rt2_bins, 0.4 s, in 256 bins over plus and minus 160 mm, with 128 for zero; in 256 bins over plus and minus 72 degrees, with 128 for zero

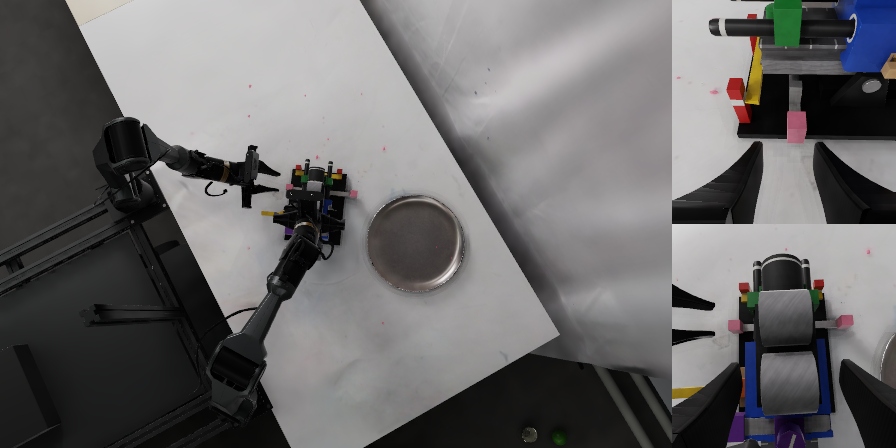R 380 19 168, 33 46 -82, 82 -57 1, 73. L 331 155 48, 70 -45 -56, -55 -83 -2, 37. Camera 310 -223 1442, 8 14 -99, 88 -48 0

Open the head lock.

0 128 129 128 129 128 128 67 128 130 129 128 128 128 164
